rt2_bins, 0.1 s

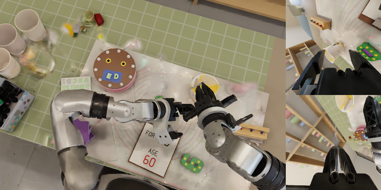R 301 -63 278, 76 34 -56, -64 56 -53, 8. L 278 -51 105, 37 -61 -70, -13 71 -69, 61. Camera 78 9 924, 24 8 -97, 31 -95 0

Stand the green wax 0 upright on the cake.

0 128 128 128 128 128 128 255 131 135 123 129 150 145 60
